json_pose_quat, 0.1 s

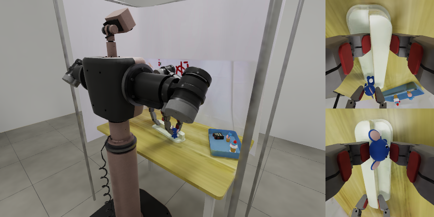R 367 -81 58, 14 1 -99, -95 29 -13, 37. L 450 105 32, 1 -35 -94, 97 -23 10, 37. Camera -414 -637 572, 72 61 -34, 64 -76 0
{"right": {"position": [0.367, -0.081, 0.058], "rotation": [0.062, -0.595, 0.800, -0.037], "gripper": 0.037}, "left": {"position": [0.450, 0.105, 0.032], "rotation": [0.145, 0.778, 0.603, -0.105], "gripper": 0.037}}

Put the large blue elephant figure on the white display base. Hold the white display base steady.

{"right": {"gripper": 0.040}, "left": {"gripper": 0.036}}
